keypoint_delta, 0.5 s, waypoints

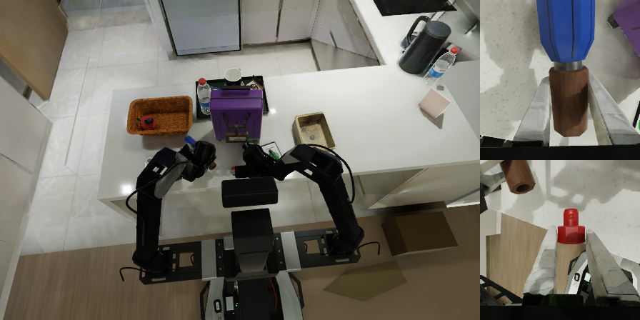R -34 989 454, -57 75 32, 82 50 29, 27. L -161 997 513, 4 78 62, 68 -48 56, 34. Camera 1065, -2 89 46, 100 2 0

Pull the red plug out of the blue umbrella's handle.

R550523519596536557554488548 L560536491380448522423410560
